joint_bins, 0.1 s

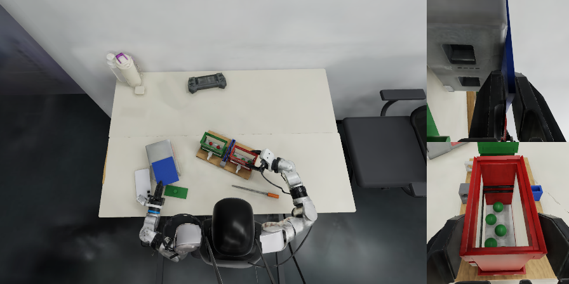R joints -40 -57 26 9 48 14 51, 326 -100 108, 35 83 -43, 92 -40 -2, 58. L joints 7 14 63 8 -103 72 -12, 207 298 80, 99 -16 0, 0 2 100, 5. Camera 36 51 1104, 34 2 -94, 3 -100 -1

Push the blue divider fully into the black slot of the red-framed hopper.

128 128 128 128 128 128 128 56 128 128 128 128 128 128 128 0
